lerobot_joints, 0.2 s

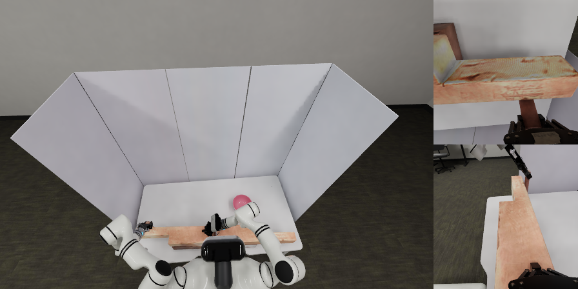R joints 99 110 128 -70 -76 48 -163, 281 93 157, 1 72 -70, 100 -2 0, 0. L joints -54 -52 -138 92 60 -46 -8, 340 459 183, 63 -1 -78, 3 100 1, 30. Camera -77 34 1421, 66 -4 -75, -5 -100 1
{"right_j1.pos": 98.9, "right_j2.pos": 109.7, "right_j3.pos": 128.3, "right_j4.pos": -70.2, "right_j5.pos": -76.3, "right_j6.pos": 47.7, "right_j7.pos": -163.3, "right_grip.pos": 0, "left_j1.pos": -53.5, "left_j2.pos": -51.8, "left_j3.pos": -137.8, "left_j4.pos": 91.5, "left_j5.pos": 59.7, "left_j6.pos": -45.8, "left_j7.pos": -8.2, "left_grip.pos": 47}

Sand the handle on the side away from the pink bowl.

{"right_j1.pos": 99.0, "right_j2.pos": 109.8, "right_j3.pos": 128.2, "right_j4.pos": -70.5, "right_j5.pos": -76.2, "right_j6.pos": 47.2, "right_j7.pos": -163.2, "right_grip.pos": 0, "left_j1.pos": -55.1, "left_j2.pos": -52.1, "left_j3.pos": -138.2, "left_j4.pos": 95.0, "left_j5.pos": 55.7, "left_j6.pos": -46.2, "left_j7.pos": -4.7, "left_grip.pos": 0}
